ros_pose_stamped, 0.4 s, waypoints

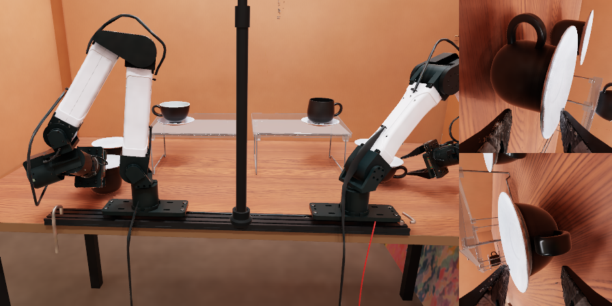R 256 -478 74, 62 63 -47, -31 -35 -88, 43. L 114 404 89, 88 7 -46, 46 5 89, 46. Camera -806 8 443, 95 5 -31, 5 -100 0
right_pose: {position: {x: 0.2560, y: -0.4775, z: 0.0738}, orientation: {x: -0.797, y: 0.314, z: -0.200, w: 0.476}}
right_gripper: {position: 0.0434}
left_pose: {position: {x: 0.1142, y: 0.4043, z: 0.0886}, orientation: {x: 0.576, y: 0.631, z: 0.380, w: 0.355}}
left_gripper: {position: 0.0463}

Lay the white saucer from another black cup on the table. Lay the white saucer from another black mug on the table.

right_pose: {position: {x: 0.2649, y: -0.4583, z: 0.0729}, orientation: {x: -0.790, y: 0.318, z: -0.184, w: 0.490}}
right_gripper: {position: 0.0439}
left_pose: {position: {x: 0.1251, y: 0.4099, z: 0.0933}, orientation: {x: 0.565, y: 0.639, z: 0.385, w: 0.352}}
left_gripper: {position: 0.0470}
